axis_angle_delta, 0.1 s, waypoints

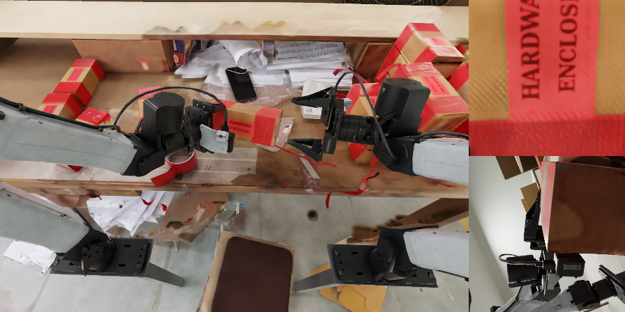R 259 -121 183, 30 94 -17, -37 -5 -93, 98. L 319 60 118, 72 -58 -39, -44 6 -90, 79. Camera -82 1 553, 56 3 -83, 3 -100 -1

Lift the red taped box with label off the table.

right position: 0.1 0.1 0.4; rotation: -0.02 -0.99 -0.12 1.6
left position: 0.9 -0.4 3.5; rotation: -0.64 -0.76 0.12 7.8; gripper: 3.8
